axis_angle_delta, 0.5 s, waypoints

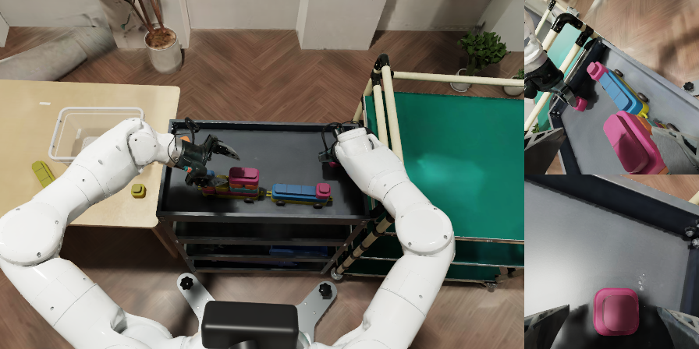R 634 -251 142, 46 1 -89, 31 -94 15, 67. L 475 83 307, 6 -79 -61, -60 46 -65, 67. Camera 8 -3 1199, 45 0 -89, 4 -100 3

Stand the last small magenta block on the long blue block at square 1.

right position: 0.6 -0.7 -3.7; rotation: -0.69 0.71 -0.13 0.7; gripper: 2.7
left position: -0.2 5.9 -0.4; rotation: -0.10 0.72 0.69 20.8; gripper: 6.8
